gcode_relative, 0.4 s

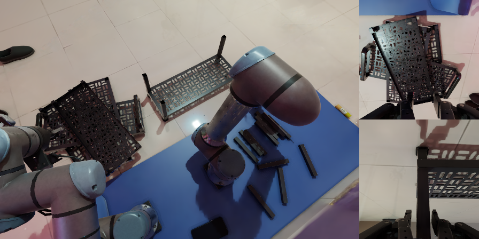R 415 -653 161, 87 3 -50, -2 100 1, 36. L 377 290 421, 45 2 -89, 1 100 3, 36. Camera -2 24 1003, 34 -20 -92, -51 -86 0

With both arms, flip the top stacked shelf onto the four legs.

T1 G91 G1 X-15.0 Y-0.8 Z16.2 A0.0 B0.0 C0.0 S36.6
T2 G91 G1 X0.0 Y0.0 Z0.0 A0.0 B0.0 C0.0 S36.4
